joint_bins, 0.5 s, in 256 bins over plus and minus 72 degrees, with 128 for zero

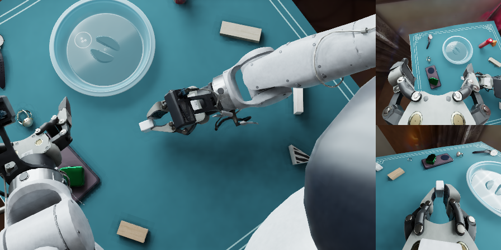R joints -36 -62 -15 -69 -43 -9 -25, 367 61 69, 27 91 -30, 96 -28 1, 19. L joints 89 -86 -92 -127 77 -8 -65, 454 226 282, 80 -16 -58, -18 -98 3, 121. Camera 197 97 1015, 13 -10 -99, -59 -81 0

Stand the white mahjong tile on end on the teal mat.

119 110 130 163 125 122 104 0 128 128 128 128 128 128 128 255
